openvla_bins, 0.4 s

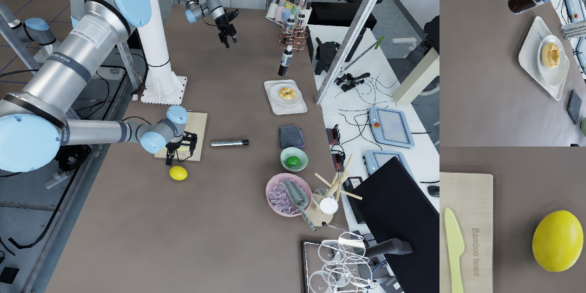R -235 49 1071, -26 55 79, -4 82 -58, 87. L 77 -628 1403, 44 85 28, 46 5 -89, 88. Camera 1017, 1 -57 -82

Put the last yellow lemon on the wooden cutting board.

130 132 126 129 130 133 254 128 128 128 128 128 128 254
